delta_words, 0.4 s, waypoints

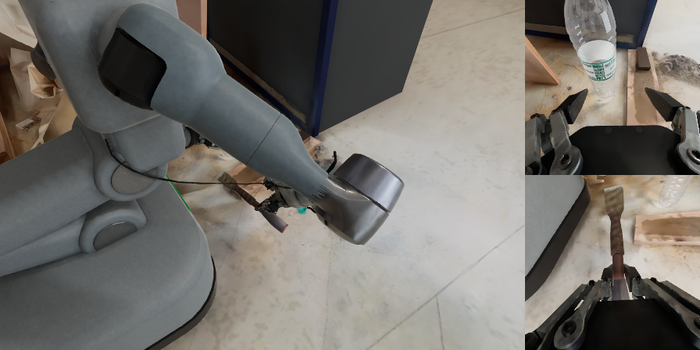R -14 877 665, -58 74 33, 61 12 79, 20. L -146 834 939, 52 56 65, 78 0 -63, 99. Camera 993, 0 74 67, 100 0 0

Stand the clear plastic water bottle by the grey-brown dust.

R right 1 up 9 near 5 tipaway 1 cw 5 tipleft 2 close 20 L left 14 away 11 tipaway 1 ccw 5 tipright 1 open 1
